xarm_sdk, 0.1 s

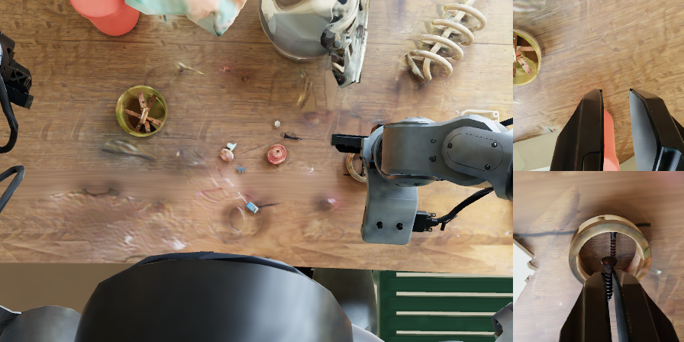R 186 -134 43, -1 1 -100, 5 100 1, 3. L 244 250 142, -1 0 -100, 31 95 0, 14. Camera 141 -4 705, 4 1 -100, 5 -100 -1
right.set_servo_cartesian([186.3, -134.1, 42.9, 179.6, -0.5, 177.1])
right.set_gripper_position(29)
left.set_servo_cartesian([243.5, 249.9, 142.2, 180.0, -0.8, 161.8])
left.set_gripper_position(142)

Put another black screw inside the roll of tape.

right.set_servo_cartesian([186.2, -137.8, 40.6, 180.1, -0.2, 177.9])
right.set_gripper_position(0)
left.set_servo_cartesian([243.4, 250.0, 142.2, 179.9, -0.9, 161.8])
left.set_gripper_position(148)
